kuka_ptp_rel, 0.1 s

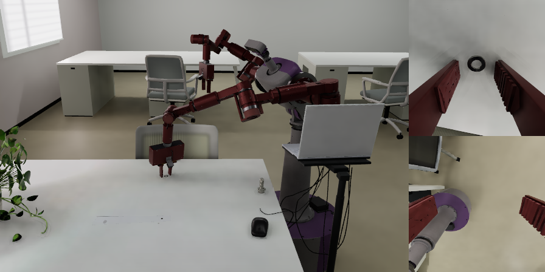R joints 81 24 -10 -117 118 104 56, 289 -415 283, 2 3 -100, -5 -100 -3, 92. L joints 147 -96 -143 -29 -127 60 -130, 688 102 14, 4 -17 -99, 98 21 0, 37. Camera 1087 1738 816, -32 -88 -34, -94 34 0

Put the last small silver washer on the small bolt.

L: PTP_REL {A1 0.32, A2 -0.37, A3 -0.38, A4 1.21, A5 0.04, A6 0.96, A7 0.36}
L: GRIP(32.3)
